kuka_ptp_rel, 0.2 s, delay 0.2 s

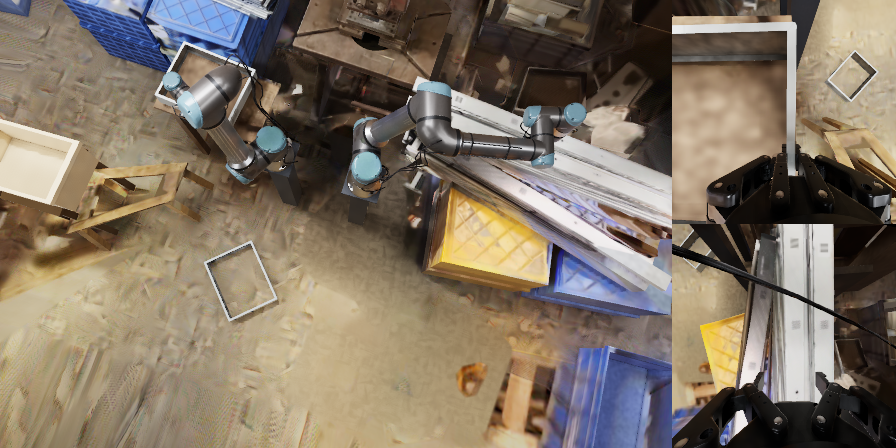R joints 14 -61 70 -99 -90 22, 301 -837 1025, 0 -1 -100, 99 -12 0, 82. L joints 150 -72 132 -149 -90 -24, 97 638 779, 0 0 -100, -99 10 0, 14. Camera -596 -256 3012, 17 5 -98, 29 -96 0

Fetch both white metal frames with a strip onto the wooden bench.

R: GRIP(82.1)
L: PTP_REL {A1 0.00, A2 0.42, A3 0.06, A4 -0.45, A5 0.01, A6 0.00}
L: GRIP(0.5)
